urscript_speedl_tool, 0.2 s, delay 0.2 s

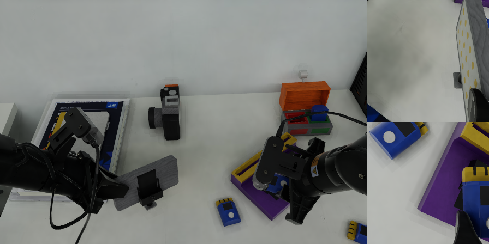R 165 502 296, -19 90 39, 42 -28 86, 33. L -129 447 269, 64 73 22, 55 -24 -80, 14. Camera 581, -3 74 67, 100 4 0

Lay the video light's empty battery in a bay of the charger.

speedl(in_tool([-0.050, 0.009, 0.016, 0.06, -0.07, 0.68]), a=5) # right
rq_move(200) # right
speedl(in_tool([0.000, 0.000, 0.000, 0.00, 0.00, 0.00]), a=5) # left
rq_move(255) # left
